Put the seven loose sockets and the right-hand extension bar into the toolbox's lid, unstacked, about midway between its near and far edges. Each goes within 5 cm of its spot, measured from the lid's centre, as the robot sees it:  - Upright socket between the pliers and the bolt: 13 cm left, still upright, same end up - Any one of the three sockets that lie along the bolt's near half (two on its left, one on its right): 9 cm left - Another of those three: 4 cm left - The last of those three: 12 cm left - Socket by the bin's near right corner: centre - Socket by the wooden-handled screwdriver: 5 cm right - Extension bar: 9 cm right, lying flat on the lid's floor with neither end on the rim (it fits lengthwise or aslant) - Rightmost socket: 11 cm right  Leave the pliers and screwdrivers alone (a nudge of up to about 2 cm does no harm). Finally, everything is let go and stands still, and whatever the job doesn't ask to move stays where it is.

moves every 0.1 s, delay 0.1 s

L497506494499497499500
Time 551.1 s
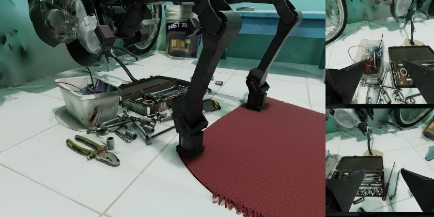C524 R530528540444566550567501574086 L454530459447567552570500572086

L489522476497489495500
L481543452495479489500
L481559430494470485500
L489570416493465482500
L502572411494462481500
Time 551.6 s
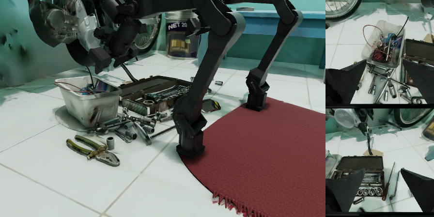C524 R530528540444566550567501574086 L448553433447581524537496593086

L515568415495463481500
L525558427496467483500
L527545445497473487500
L519527468498483492500
L508510487500493497500
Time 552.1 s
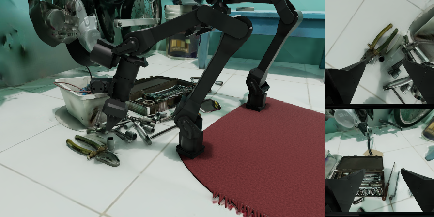C524 R530528540444566550567501574086 L459578401465594495485500599086

L501501497
hold
hold
hold
hold
L498505502500500500460
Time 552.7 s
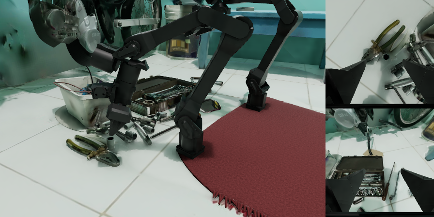C524 R530528540444566550567501574086 L459579401466594495484499599086

L495510504500499500460
L495508503500499500463
L496508502500498500485
L496512503500498500506
L496510502
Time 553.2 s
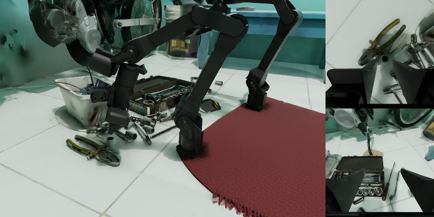C524 R530528540444566550567501574086 L457583402466594494482500598035

L497509501
L498512501500499500500
L499510501
L499510500
L500513499
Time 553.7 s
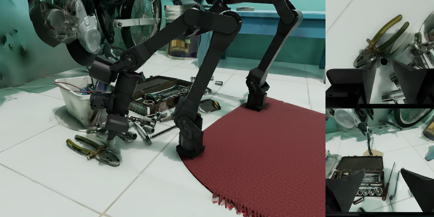C524 R530528540444566550567501574086 L456588403466594494482500598035

L500510499
L500507500
L499506500
L499506500
L499504500
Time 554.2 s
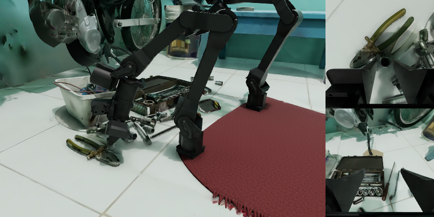C524 R530528540444566550567501574086 L456592403466594494481500598035

L500502500500499500464
L500501500500499500464
L500500500500500500479
L500500500500500500481
L500500500500500500481
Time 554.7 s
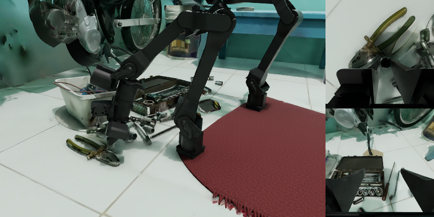C524 R530528540444566550567501574086 L456593403466594494481499598019

L500500500500500500481
L500494500
L500488500
L500484500
L500488500
L503489500
L505488500
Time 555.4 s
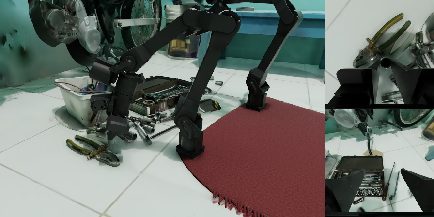C524 R530528540444566550567501574086 L457587403466594494481500598019

L506486502
L506487501
L507487501
L509488502
L510489503
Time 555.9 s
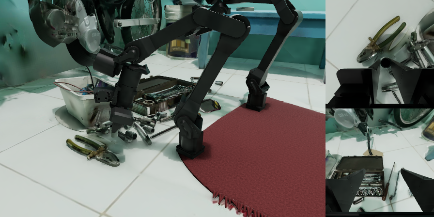C524 R530528540444566550567501574086 L460581404466594494481500598019

L509489502
L510490501
L510489502
L511489502
L510489503
